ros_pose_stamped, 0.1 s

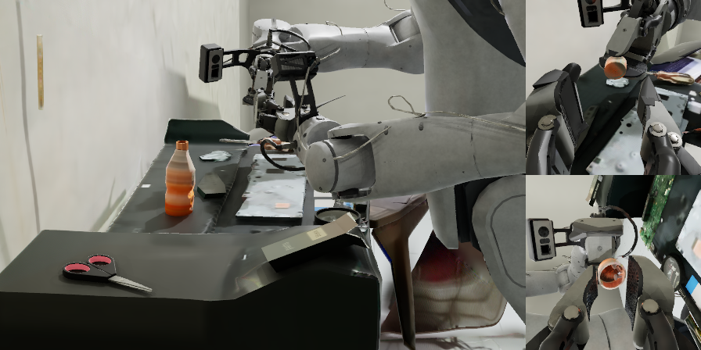R 340 -39 226, -2 98 -21, 13 -20 -97, 23. L 309 18 227, 52 -83 17, -85 -53 0, 43. Camera 165 1321 511, 12 -95 -30, -99 -12 0
right_pose: {position: {x: 0.3397, y: -0.0390, z: 0.2262}, orientation: {x: -0.774, y: -0.057, z: -0.033, w: 0.630}}
right_gripper: {position: 0.0230}
left_pose: {position: {x: 0.3086, y: 0.0182, z: 0.2273}, orientation: {x: 0.564, y: -0.311, z: 0.668, w: 0.372}}
left_gripper: {position: 0.0430}

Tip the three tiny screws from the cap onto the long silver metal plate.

right_pose: {position: {x: 0.3399, y: -0.0383, z: 0.2267}, orientation: {x: -0.767, y: -0.049, z: -0.025, w: 0.640}}
right_gripper: {position: 0.0127}
left_pose: {position: {x: 0.3113, y: 0.0126, z: 0.2254}, orientation: {x: 0.564, y: -0.310, z: 0.669, w: 0.372}}
left_gripper: {position: 0.0418}
